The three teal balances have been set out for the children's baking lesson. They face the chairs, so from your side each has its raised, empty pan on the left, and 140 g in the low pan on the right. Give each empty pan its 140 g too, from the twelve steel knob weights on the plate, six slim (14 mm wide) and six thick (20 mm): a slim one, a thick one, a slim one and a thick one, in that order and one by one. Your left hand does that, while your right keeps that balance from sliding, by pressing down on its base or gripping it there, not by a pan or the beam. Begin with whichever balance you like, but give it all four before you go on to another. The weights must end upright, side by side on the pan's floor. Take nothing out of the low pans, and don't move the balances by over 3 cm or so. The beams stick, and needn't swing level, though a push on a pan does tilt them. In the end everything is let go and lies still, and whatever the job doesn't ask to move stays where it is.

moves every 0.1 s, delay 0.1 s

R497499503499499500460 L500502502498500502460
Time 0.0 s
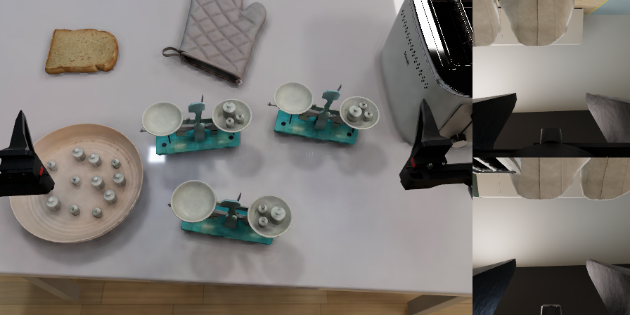C562 R559593321494510599400500494084 L435594317494513599400499494084

R494497505498498501460 L499504504496501504460
R489496511496496502460 L499507506493503509460
R485493517495494503460 L499508508492504512474
R480499524493492505461 L498515511487507517486
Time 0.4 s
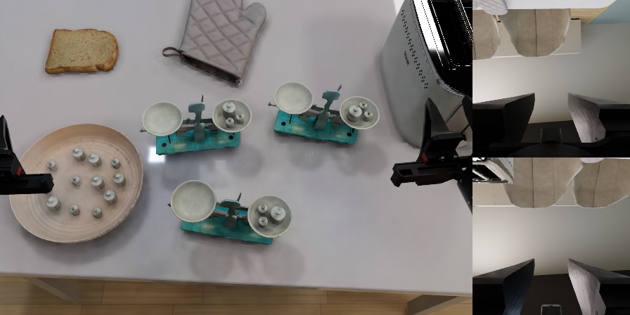C562 R555595323488518598401498489032 L434599318493522597400493495035

R476506528493492506477 L496519513483510520495
R475515530493492507500 L495523514481514522500
R478518530495493508500 L494526514480516522500
R479523528496494508500 L494528514480519521500
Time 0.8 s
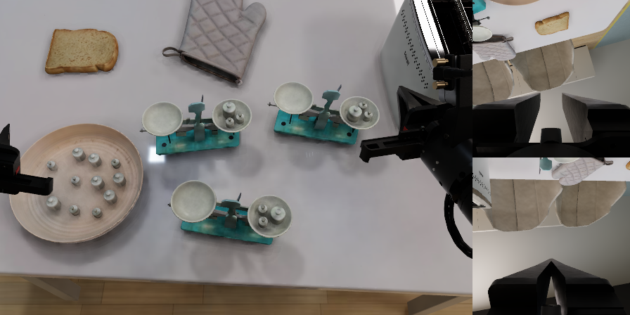C562 R546604332477532592403490479000 L431609322497546589404473511026

R479527527496495508500 L494529514480521519500
R479533524495496509500 L495533513479524516500
R479537522495496509500 L494536511479525514500
R478545518493496510500 L495538510479527510500
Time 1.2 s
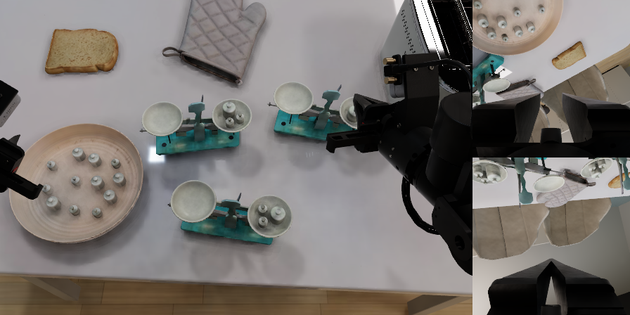C562 R538619340468541585405479475000 L427621327505571571418463543026

R476550516492496511500 L495539509480529508500
R475554513491495511500 L497541509481531503500
R474556512490494510500 L498543507481532500500
R471556512491491507500 L500545505483532495500
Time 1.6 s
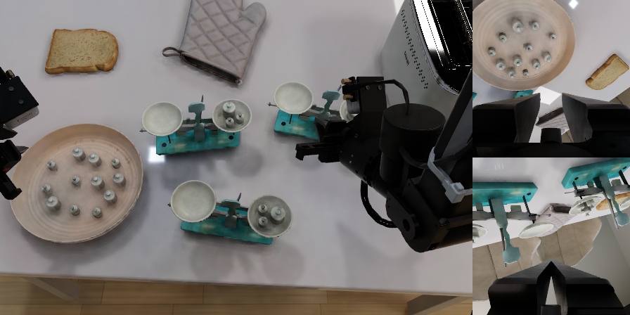C562 R528644345457550575411463473000 L423639333521589541445476580026

R468556511492489505500 L501546504485532491500
R467547511497486501500 L505543501488529487500
R467540511500484499500 L507538500490525485500
R471529510504486496500 L510531497493520485500
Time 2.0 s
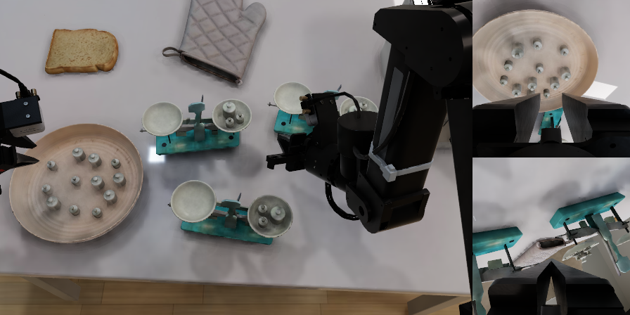C562 R517661350445552565417459463000 L421654336540590519471493595026

R475522508506489495500 L512525495495516486500
R482514506506492496500 L512517494497511488500
R488510505505494497500 L511512494497508490500
R495506502503497498500 L509505494498505493500
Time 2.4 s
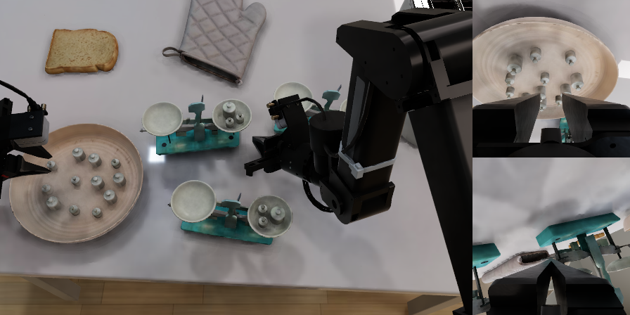C562 R507668354439550561421466448000 L423663337554584507489499599026

R498505499 L508502494498502495500
R500503499 L507500494498501496500
R500503499 L506500494498500497500
R500503499 L506500494498500497500
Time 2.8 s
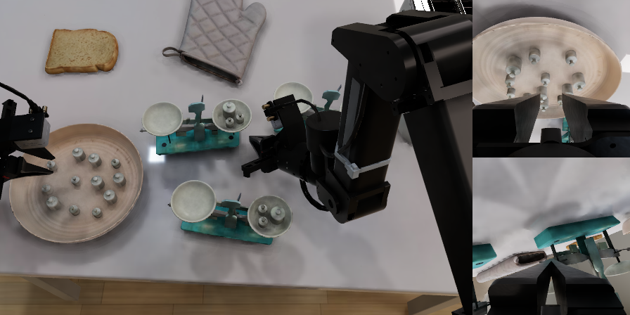C562 R507668354438550561422467447000 L423664337555583506491499600026

R500503499 L506500494498500497500
R500502500 L505500496498500497500
L504501497
L502501498
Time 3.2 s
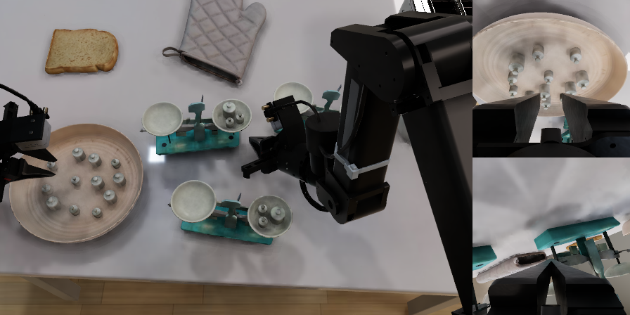C562 R507669353438550561422467447000 L424664336557582505490501600026

hold
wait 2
R498502501501499500500 L502504500
R496503502502498499500 L505508500
R493503502503497498500 L508514500
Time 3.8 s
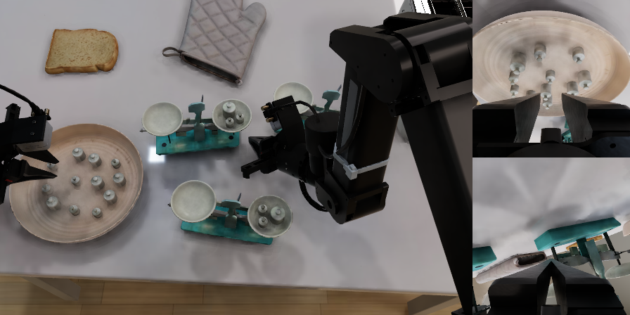C562 R506669354438549561422468446000 L425665336558582504491501600026

R491503502503497498500 L509517499
R491505502503497498500 L509517500
R491506503504497498500 L509516501
R492505503504497498500 L507513502
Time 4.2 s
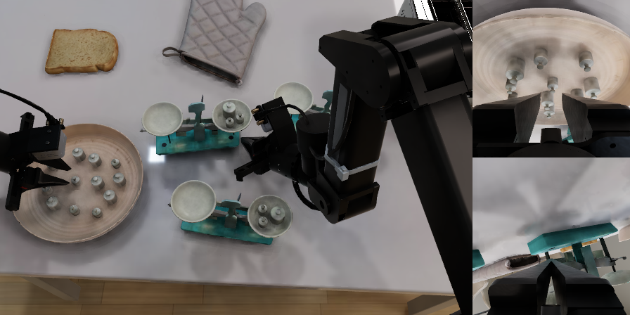C562 R503671354436548560424472442000 L429670335558582504492501600026

R492503504504497498500 L505510502
R494502504504497498500 L503506502
R495502503503498499500 L502504501
R498509500500499499500 L501503500
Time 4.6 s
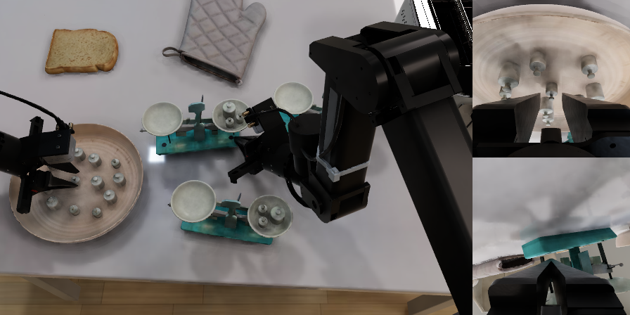C562 R500672356435546560426476437000 L431674335558582504491501600026

R500514498498500498500 L501503500
R503514495496501498500 L501501500500500500483
R505516491494501497500 L500500500500500500483
R505515491494501497500 L500500500500499500491
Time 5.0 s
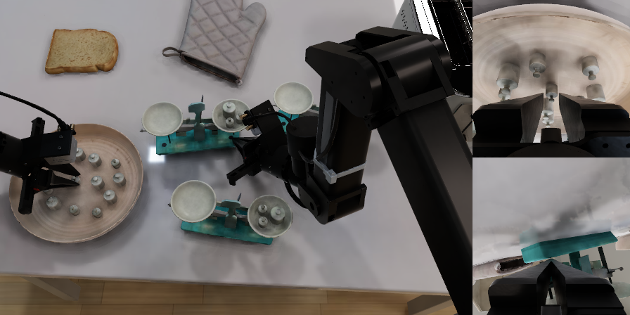C562 R499674356434545560426477436000 L431674335558582504491501600016

R505514491494501497500 L500500500500499500495
R505515491494501497500 L499500500500500501495
R505515491494501497500 L499500501500500501495
R505514492494501497500 L499500500500500501504
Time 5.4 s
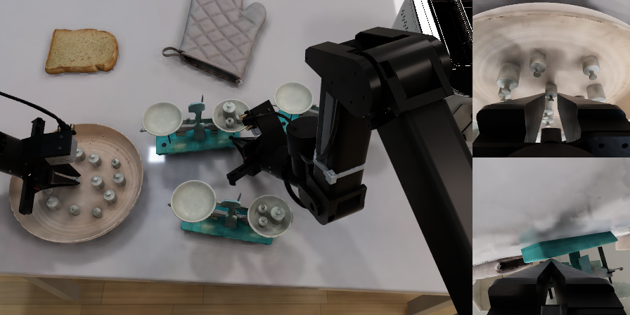C562 R499674356434545560426477436000 L431674335558581504491501600014

R505514491494501497500
R505514492494501497500
R505514492494501497500
R505514492494501497500 L499492500
R505514492494501497500 L499484500
R505514492494501497500 L504469503
R505514492494501497500 L509460503
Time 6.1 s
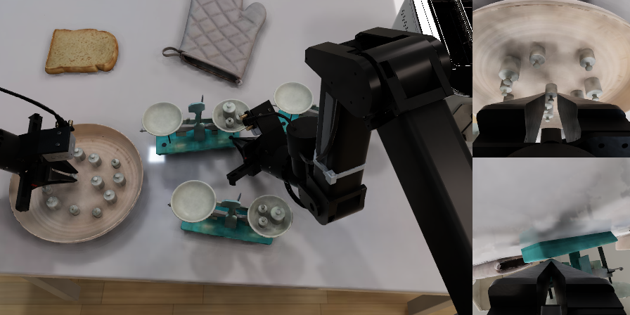C562 R499674356434545560426477436000 L431670336557582505491501600014

R505514492494501497500 L522452509
R505514492494501497500 L534450514
R505514492494501497500 L545455520
R505514492494501497500 L549460524498498498500
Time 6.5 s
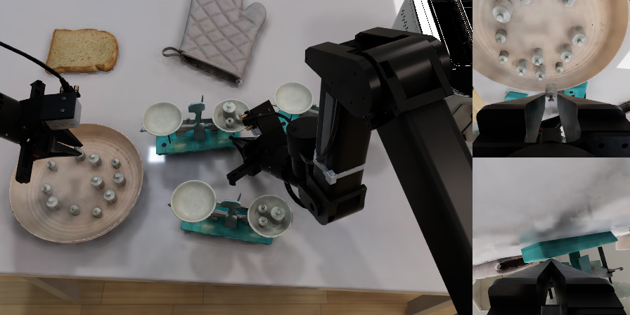C562 R499674356434545560426477436000 L439653341556583504493500600014

R505514492494501497500 L552468526498498497500
R505514492494501497500 L554473527499498497500
R505514492494501497500 L551484525499498498500
R505514492494501497500 L547492524
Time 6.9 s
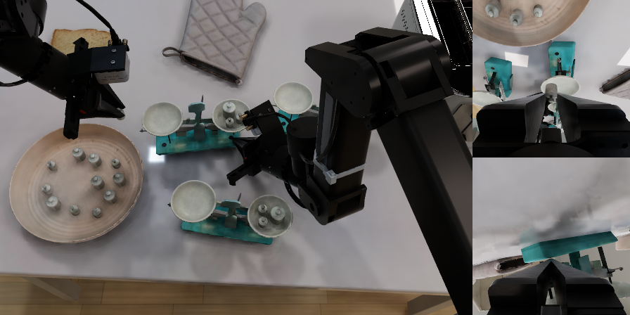C562 R499674356434545560426477436000 L461641353556583504493501600014

R505514492494501497500 L534507519
R505514492494501497500 L524519514
R505514492494501497500 L512524509
R505514492494501497500 L506523507
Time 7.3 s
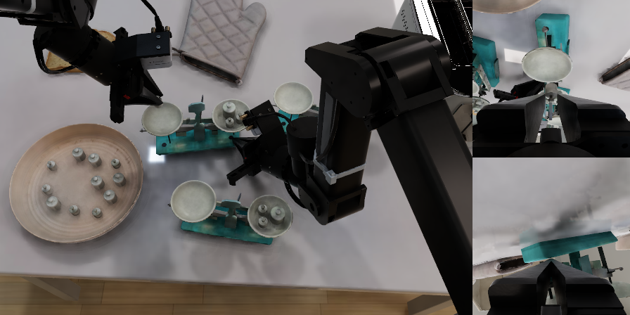C562 R499674356434545560426477436000 L471645357556583502492503600014

R505514492494501497500 L502518505
R505514492494501497500 L501515504
R505514492494501497500 L501511503
R505514492494501497500 L501510502
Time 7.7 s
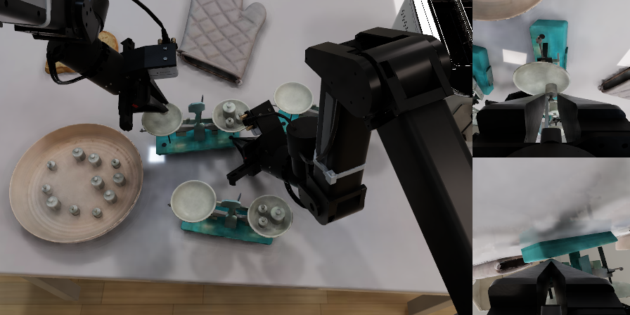C562 R499674356434545560426478436000 L471652358556583503491502600014

R505514492494501497500 L501507502
R505514492494501497500 L501506501
R505514492494501497500 L501504501
R505514492494501497500 L501503501
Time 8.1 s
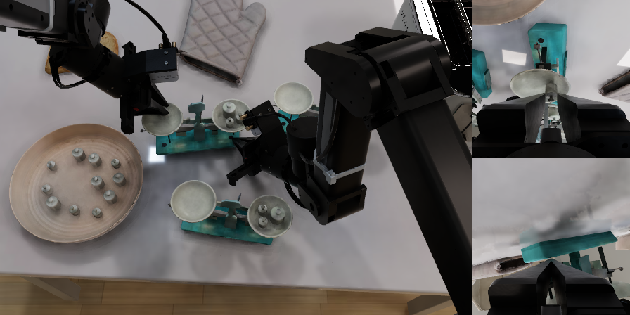C562 R499674356434545560426478436000 L471654359556583504491502600014

R505514492494501497500 L501502501
R505514492494501497500 L501502501
R505514492494501497500 L501502501
R505514492494501497500
R505514492494501497500
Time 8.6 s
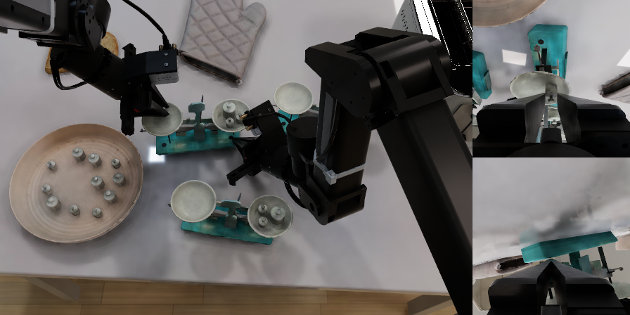C562 R499674356434545560426478436000 L471655359556583503491502600014

R505514492494501497500
R505514492494501497500
R505514492494501497500
R505514492494501497500
R505514492494501497500
R505514492494501497500 L501500500500500499514
R505514492494501497500 L501501500
R505514492494501497500 L500500500
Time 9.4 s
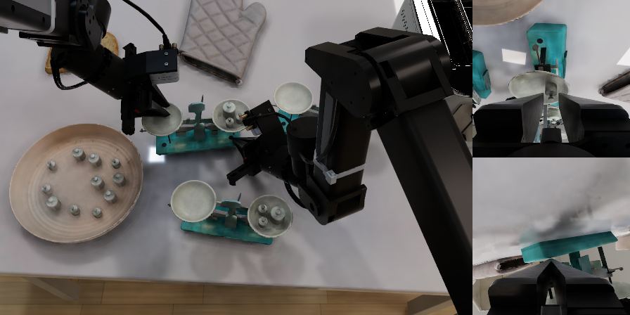C562 R499674356434545560426478436000 L471655359557582504491502600022

R505514492494501497500 L499498499500500500492
R505514492494501497500 L498490499500500500491
R505514492494501497500 L497481499500500500494
R505514492494501497500 L491478499
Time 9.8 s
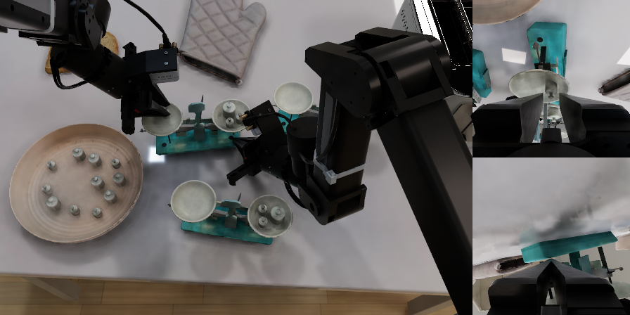C562 R499674356434545560426478436000 L471653359557582504491502600019

R505514492494501497500 L485480498
R505514492494501497500 L471487495500500501511
R505514492494501497500 L461492492500501500511
R505514492494501497500 L450500488500501500507
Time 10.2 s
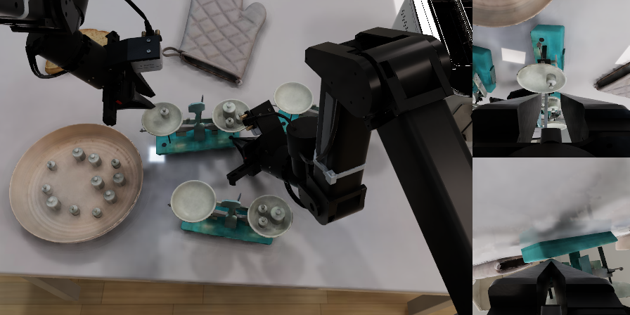C562 R499674356434545560426478436000 L464647358557582504490502600025

R505514492494501497500 L442505486
R505514492494501497500 L441511485
R505514492494501497500 L442517484
R505514492494501497500 L449523485
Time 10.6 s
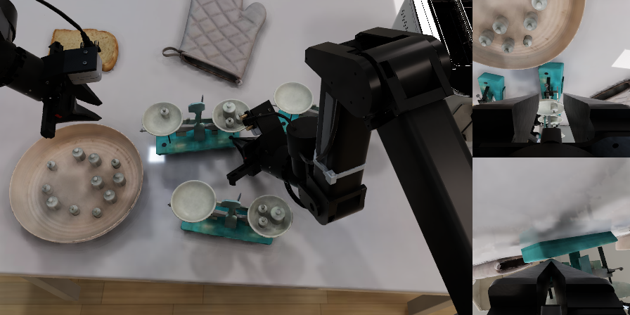C562 R499674356434545560426478436000 L442650354557582506488501599028

R505514492494501497500 L454526487
R505514492494501497500 L469528489
R505514492494501497500 L480529491
R505514492494501497500 L493523495
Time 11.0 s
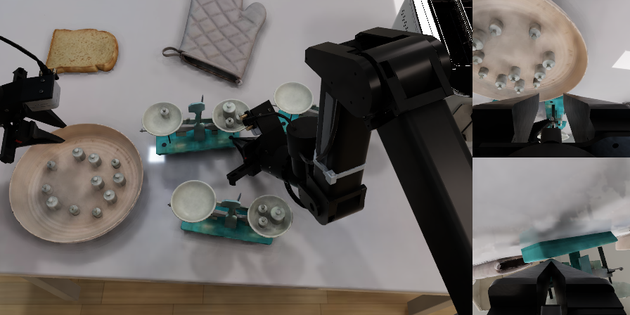C562 R499674356434545560426478436000 L427660349558581505489501599028

R505514492494501497500 L498518497
R505514492494501497500 L499509498
R505514492494501497500 L500505497
R505514492494501497500 L499502497
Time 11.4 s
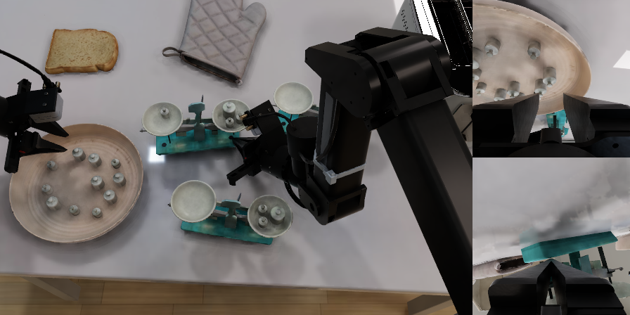C562 R499674356434545560426478436000 L426665349558581505490500600028

R505514492494501497500 L499502497
R505514492494501497500 L499501496
R505514492494501497500 L499501496
R505514492494501497500 L499501497
R505514492494501497500 L500501497
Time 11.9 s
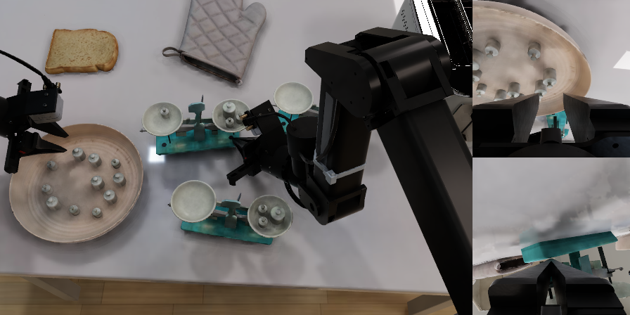C562 R499674356434545560426478436000 L426665349558582505490501600028

R505514492494501497500 L500500498
R505514492494501497500
R505514492494501497500
R505514492494501497500
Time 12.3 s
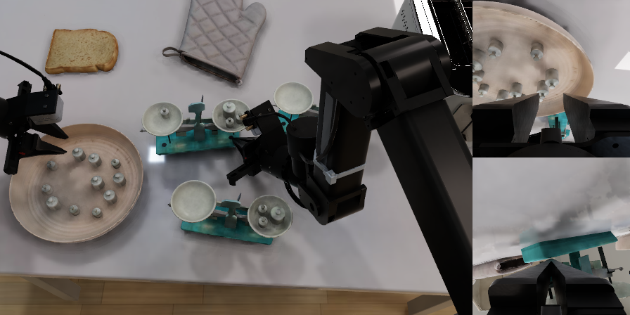C562 R499674356434545560426478436000 L426665348557582504491501600028

R505514492494501497500
R505514492494501497500 L502504500
R505514492494501497500 L504508501
R505514492494501497500 L507513501
R505514492494501497500 L509516501
R505514492494501497500 L508514502
R505514492494501497500 L506511502
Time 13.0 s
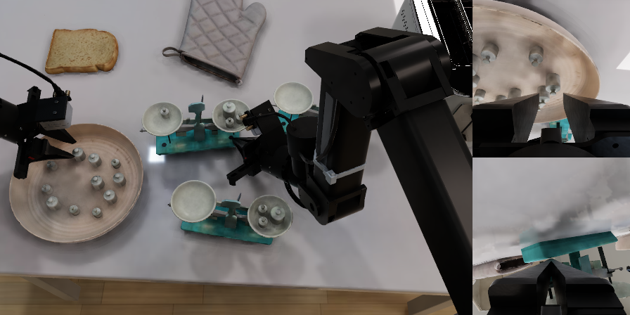C562 R499674356434545560426478436000 L429670348557582504492502600028

R505514492494501497500 L503507502
R505514492494501497500 L502505501
R505514492494501497500 L502503501
R505514492494501497500 L502502501
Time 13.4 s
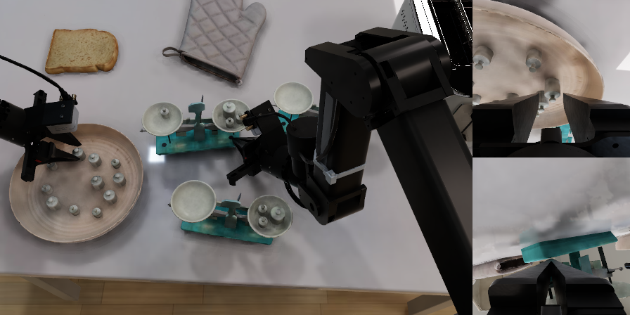C562 R499674356434545560426478436000 L430672348557582504492501600028

R505514492494501497500 L502501501500499500483
R505514492494501497500 L501501501500499500483
R505514492494501497500 L500500501500499500490
R505514492494501497500 L500500501500500500493
